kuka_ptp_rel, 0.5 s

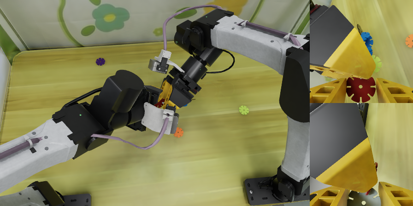R joints 32 119 94 -80 -61 -58, 222 1 163, -58 67 -46, 72 15 -68, 31. L joints -50 70 41 -9 6 65, 220 20 170, 44 -67 -61, -69 19 -70, 31. Camera -54 79 736, 43 -8 -90, -9 -99 4

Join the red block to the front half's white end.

R: PTP_REL {A1 0.02, A2 -0.03, A3 -0.03, A4 0.07, A5 0.66, A6 0.10}
R: GRIP(19.7)
L: PTP_REL {A1 -0.55, A2 0.50, A3 0.26, A4 0.25, A5 -0.45, A6 -0.34}
L: GRIP(20.3)
